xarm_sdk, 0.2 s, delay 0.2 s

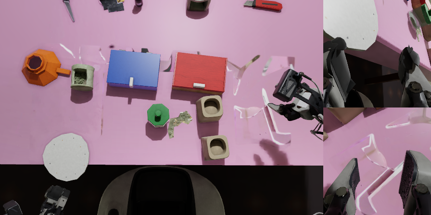R 393 -300 184, 30 55 -78, 88 -48 0, 45. L 118 302 46, 92 -33 -22, -2 -60 80, 50. Camera 229 3 925, 17 0 -98, 2 -100 0
right.set_servo_cartesian([392.9, -300.0, 184.1, -179.7, -38.7, 61.0])
right.set_gripper_position(318)
left.set_servo_cartesian([118.1, 302.2, 45.7, 105.3, -33.6, 61.5])
left.set_gripper_position(351)

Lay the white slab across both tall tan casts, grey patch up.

right.set_servo_cartesian([395.3, -303.5, 184.0, -180.0, -38.1, 61.5])
right.set_gripper_position(315)
left.set_servo_cartesian([114.9, 301.3, 33.2, 101.9, -22.2, 75.2])
left.set_gripper_position(319)
